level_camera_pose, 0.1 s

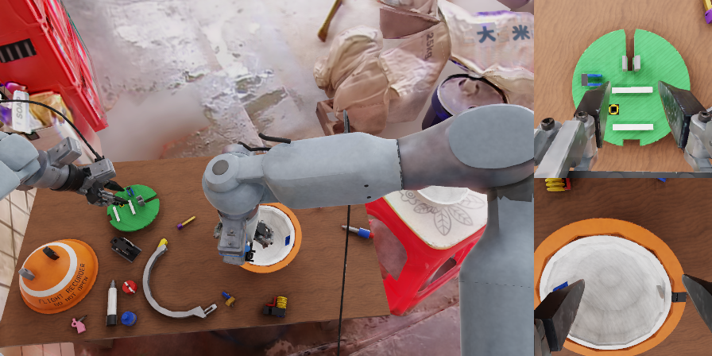R -48 790 278, 1 100 2, -99 1 12, 82. L -373 831 424, 37 91 20, 46 0 -89, 39. Camera 1381, 0 87 50, 100 0 0
R488697320501600502401501512082 L407708356537591520546500411039

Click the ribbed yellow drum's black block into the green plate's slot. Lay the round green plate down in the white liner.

R492697311503600503401502511085 L407708356537591520546500411040
